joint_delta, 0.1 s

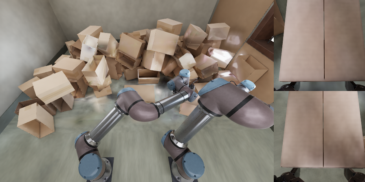R joints 31 -68 99 -113 -80 52, 445 -665 195, 7 19 -98, 94 -35 0, 87. L joints 33 -33 44 -108 -100 -127, 542 -405 189, -8 -19 -98, -94 35 1, 88. Camera -100 6 1046, 66 2 -75, -1 -100 -3

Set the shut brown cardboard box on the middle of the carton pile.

R513495508497502512499 L508487521490497510500
